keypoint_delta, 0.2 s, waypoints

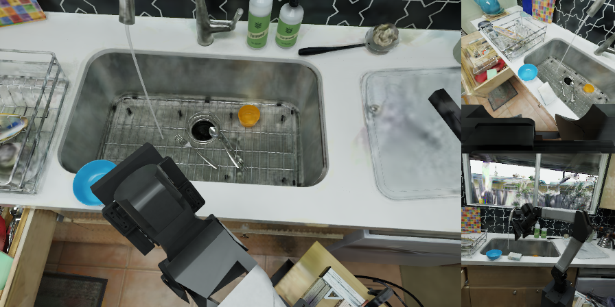R -122 536 128, -50 70 51, 72 0 70, 73. Camera 996, 0 91 41, 100 0 0

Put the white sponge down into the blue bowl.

R501511503497498495492496501
